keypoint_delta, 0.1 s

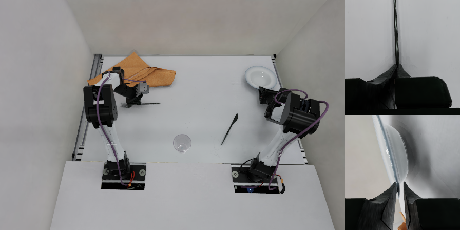R 475 884 618, 17 40 90, -9 92 -39, 10. L -201 906 552, 64 77 4, 8 -1 -100, 5. Camera 929, -2 89 46, 100 2 0

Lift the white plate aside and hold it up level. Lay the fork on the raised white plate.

R491449494490496502493478512 L500495500500500505500500495
